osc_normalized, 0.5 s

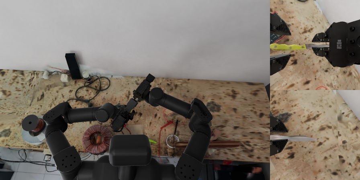R 491 -25 172, 17 14 -98, -49 -85 -20, 16. L 397 27 210, 60 -16 -79, -49 -85 -20, 45. Camera -20 -27 1282, 46 2 -89, 6 -100 1

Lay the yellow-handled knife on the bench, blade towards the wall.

[0.008, -0.004, -0.002, 0.005, -0.002, 0.004, 1.00, 0.003, -0.007, -0.008, -0.001, 0.006, 0.003, 0.16]
